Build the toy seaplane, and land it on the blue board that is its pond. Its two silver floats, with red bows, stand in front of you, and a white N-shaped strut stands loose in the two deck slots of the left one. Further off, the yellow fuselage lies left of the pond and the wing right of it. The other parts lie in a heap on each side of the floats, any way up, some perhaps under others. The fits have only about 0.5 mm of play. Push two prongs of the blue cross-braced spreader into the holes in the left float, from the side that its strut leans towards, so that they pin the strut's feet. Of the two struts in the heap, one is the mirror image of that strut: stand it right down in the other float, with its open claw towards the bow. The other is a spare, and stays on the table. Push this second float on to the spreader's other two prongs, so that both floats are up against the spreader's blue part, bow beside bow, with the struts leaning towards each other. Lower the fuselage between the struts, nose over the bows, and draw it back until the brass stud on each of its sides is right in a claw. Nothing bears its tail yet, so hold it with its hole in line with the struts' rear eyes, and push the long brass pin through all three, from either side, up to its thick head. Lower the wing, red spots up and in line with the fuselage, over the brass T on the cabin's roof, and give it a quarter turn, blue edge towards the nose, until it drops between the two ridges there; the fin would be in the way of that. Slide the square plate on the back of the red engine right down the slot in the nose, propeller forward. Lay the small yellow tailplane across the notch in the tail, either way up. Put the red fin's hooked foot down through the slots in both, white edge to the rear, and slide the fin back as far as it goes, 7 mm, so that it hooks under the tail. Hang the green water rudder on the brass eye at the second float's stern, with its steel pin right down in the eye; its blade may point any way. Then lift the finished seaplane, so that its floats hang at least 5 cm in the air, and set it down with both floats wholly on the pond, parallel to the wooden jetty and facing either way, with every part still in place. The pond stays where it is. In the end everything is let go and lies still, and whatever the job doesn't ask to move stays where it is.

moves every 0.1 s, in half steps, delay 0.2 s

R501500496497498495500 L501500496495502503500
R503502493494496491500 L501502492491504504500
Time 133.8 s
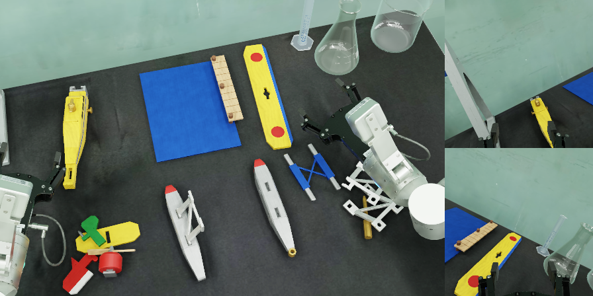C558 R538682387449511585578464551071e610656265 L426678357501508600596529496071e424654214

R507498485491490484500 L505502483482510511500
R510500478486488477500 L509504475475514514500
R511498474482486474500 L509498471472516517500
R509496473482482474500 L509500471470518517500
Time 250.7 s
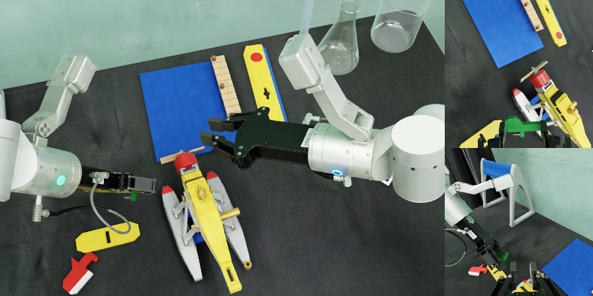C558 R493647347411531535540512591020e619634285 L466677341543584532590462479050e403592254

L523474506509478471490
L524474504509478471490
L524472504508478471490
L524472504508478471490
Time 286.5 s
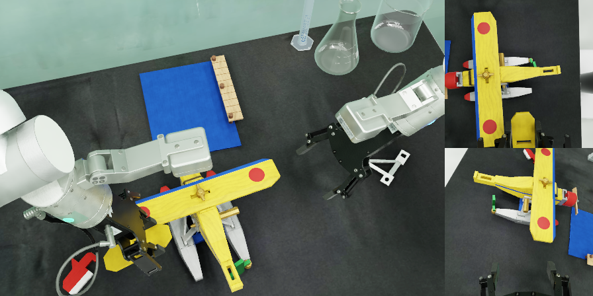C558 R531676347433572483455479587070e615593301 L477669318534593510533497406033e403592254

R514508501484518499500e511514494 L574514494494500521490
R513508498484516497500e512514492 L575520492494500519490
R510502500484516499500 L569522491492498519490e583470566
R506500501490510500500 L543512496496500511490e561456542
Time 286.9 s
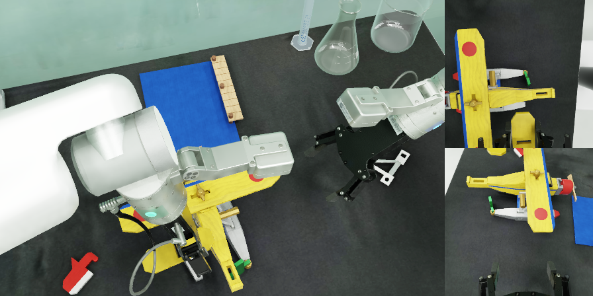C558 R534678347432571482466491593070e616595300 L491671318519598506535499406033e415591268

R506502501496506501500 L522514504499500514480
R504500501496504501500 L523520498498498512500
R504500501496504499500 L528520493498500512500
R500500500500500500500 L500500500500500500500
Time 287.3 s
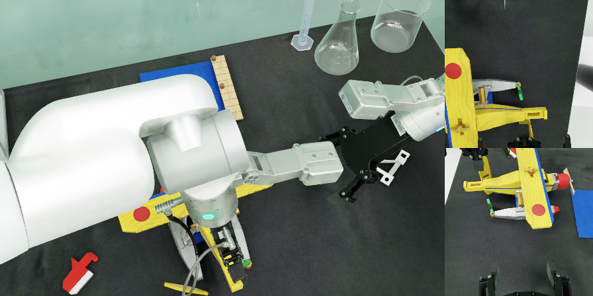C558 R534678347431570482472497596070e617596299 L500675316510599502536499407000e427587277

R500500500500500500500 L500500500500500500500
hold
L507504493
hold
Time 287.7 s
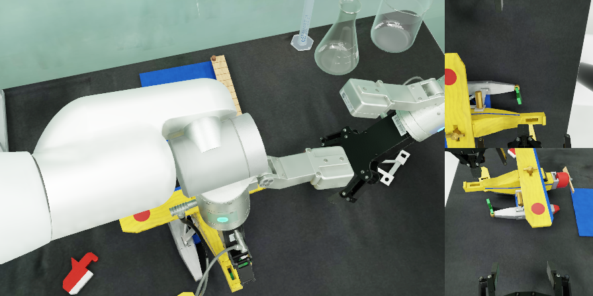C558 R535679347431570482472498596070e617596299 L502676316507600502537499407000e431584279

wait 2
L485502491500498500540
L471504482500496502540
L452512473497492504538e467486480
L443522467497490504518e464484475
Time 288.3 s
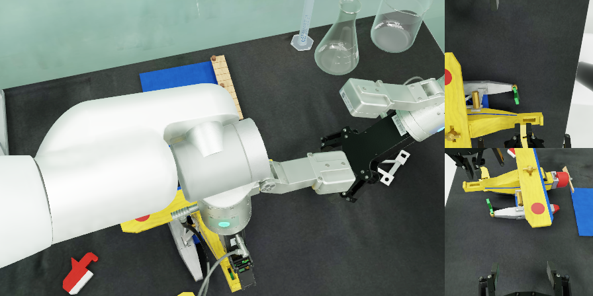C558 R535679347431570482473498596070e617596299 L501676315507600502538499407018e430585278

L436524470499490504506
L443532469499492504500
L447540470499492504500e473494479
L448546464497490504500e481488482
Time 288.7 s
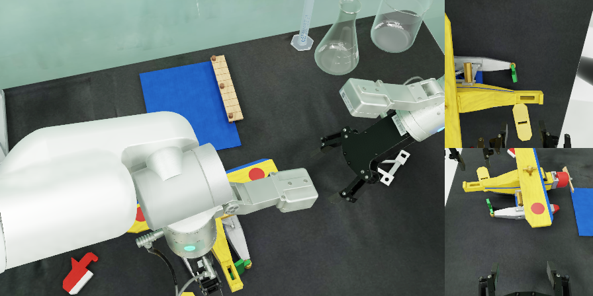C558 R535679347431570482473498596070e617596299 L490680309505600502544500410046e423584274

L461528478499494504500
L467528482497494504500
L468530484e497486495
L468532478498494502500e501480496
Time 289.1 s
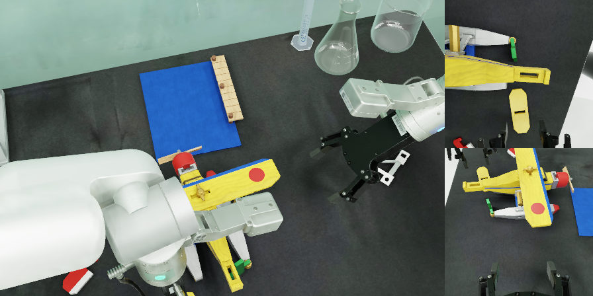C558 R535679347431570482473498596070e617596299 L481688304502600501549500413046e419583271

L468524484
L476520487500496502500
L484514489
L488512490e504492501
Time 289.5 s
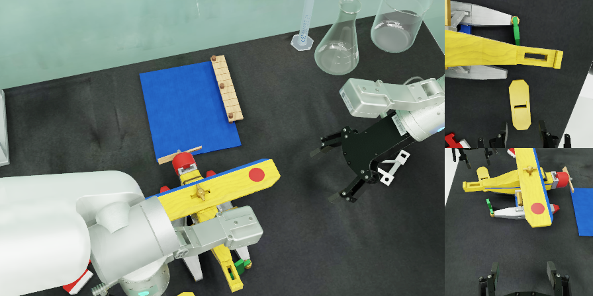C558 R535679347431570482473498596070e617596299 L476693301502600501551500414046e418581270

L489512492500498502500e506490503
L487510493
L489510494
L489510492498498500500
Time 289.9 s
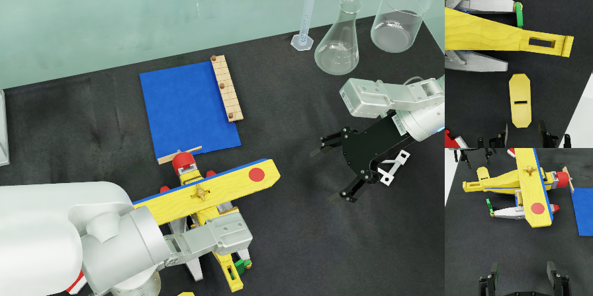C558 R535679347431570482473498596070e617596299 L473695299501600500553500415046e417581269

L492510490
L495506495
L498502498
hold
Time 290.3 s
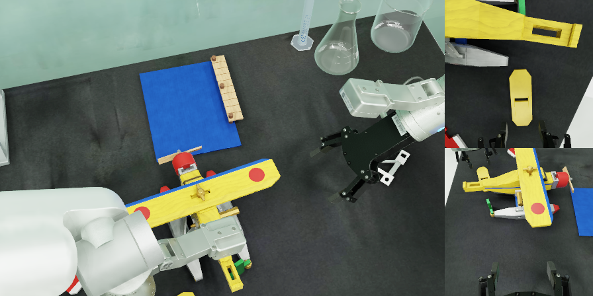C558 R535679347431570482473498596070e617596299 L472697298500600500554500416046e417581269

hold
L500508498
L500514498
L498512500
L498510500
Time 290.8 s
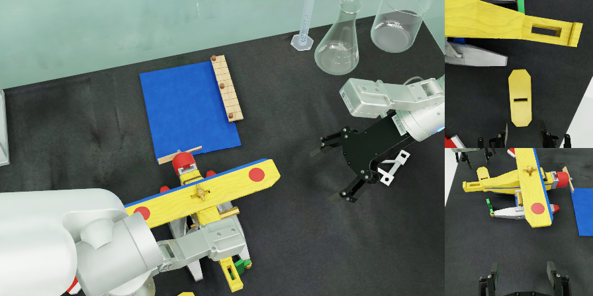C558 R535679347431570482473498596070e617596299 L472698298501600500554499416046e417582269

L500512500
L500516500
L500514500
L498514500500500502500
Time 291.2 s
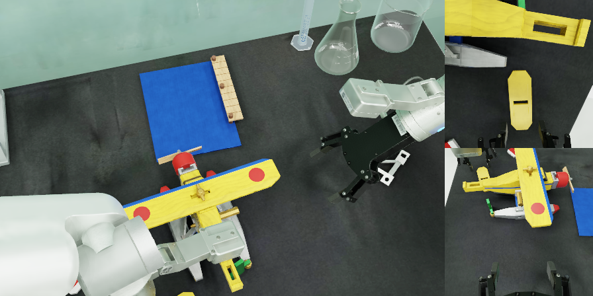C558 R535679347431570482473498596070e617596299 L472700298501600499554499416046e417583269

L498516500e498520502
L500514500e496522499
L502512500
L500510502
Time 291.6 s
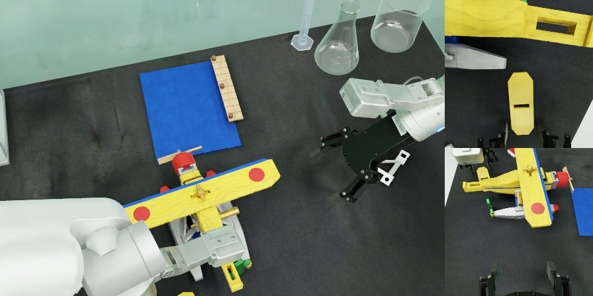C558 R535679347431570482473498596070e617596299 L471703298500600499554500416046e417586270

L500506500
hold
L500502500502500500460
L500502500500500500460
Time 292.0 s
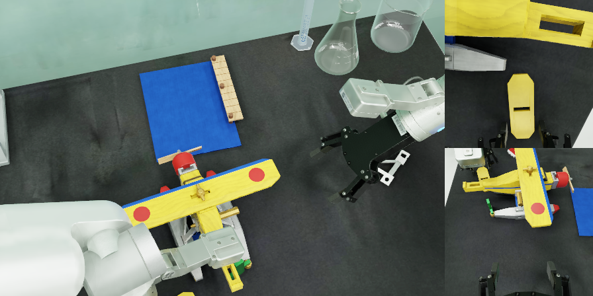C558 R535679347431570482473498596070e617596299 L471704298500600499554499416046e417588270

L502502498500500500467
L500500500500500500468
L500500500500500500468
L500500500500500500468
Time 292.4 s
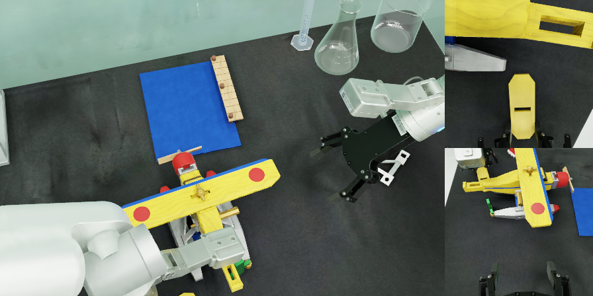C558 R535679347431570482473498596070e617596299 L471704298500600500554500416033e417588270

L500494500
L500488500
L500488500
L500486502
L500484502
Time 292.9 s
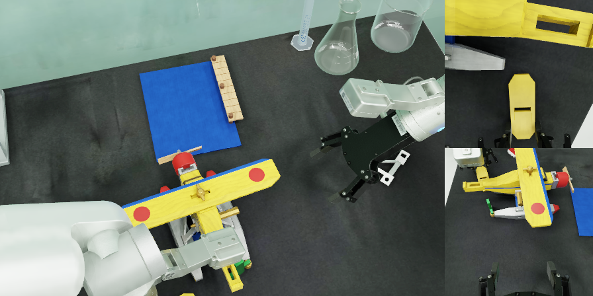C558 R535679347431570482473498596070e617596299 L471704298500600499554500416033e417587270

L502486502
L502486502
L500484500
L500486502
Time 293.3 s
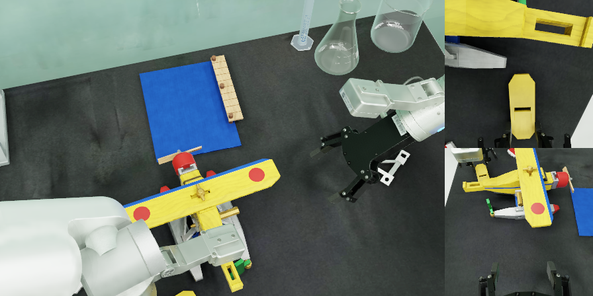C558 R535679347431570482473498596070e617596299 L471701298500600500554500416033e416586269

L502492502
L502496500
hold
hold
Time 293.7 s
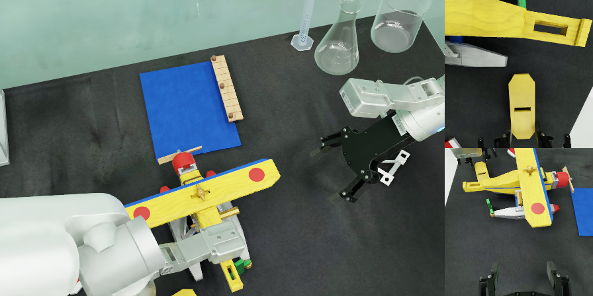C558 R535679347431570482473498596070e617596299 L471699298500600500554500416033e416585269

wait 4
L502488500
L504476499500502498490
L512448502503506496490
L518426503503510496490
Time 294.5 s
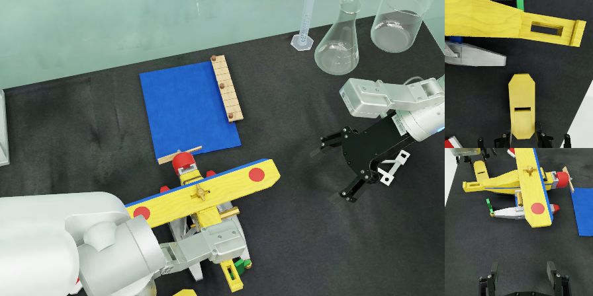C558 R535679347431570482473498596070e617596299 L472698298500600499554499416033e416583268

L532418516505512497490
L540420526505514497490
L551444530502514498490e553440522
L553470534502510502490e569448535
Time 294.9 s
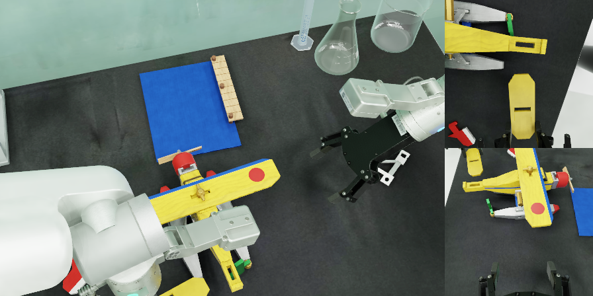C558 R535679347431570482473498596070e617596299 L476684299503600501548499412033e417575267

L543486530501508504490
L523494517
L520502512500504502490e538482515
L522508512e547482519
